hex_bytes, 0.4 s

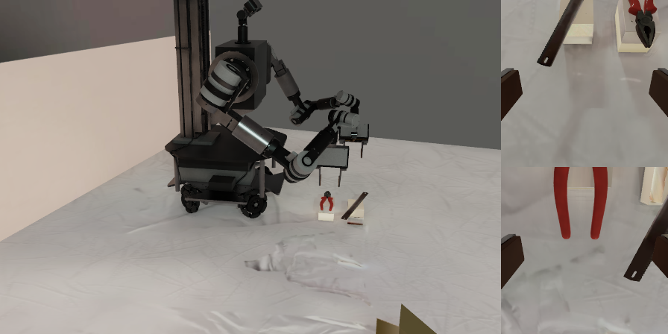R 338 755 1869, 0 100 0, 98 0 -18, 74. L 493 722 2152, -12 70 -70, -99 0 17, 74. Base. Camera 947, 0 34 94, 100 0 0

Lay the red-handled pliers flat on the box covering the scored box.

5658516D87F5801807015800800800800800800000800800800
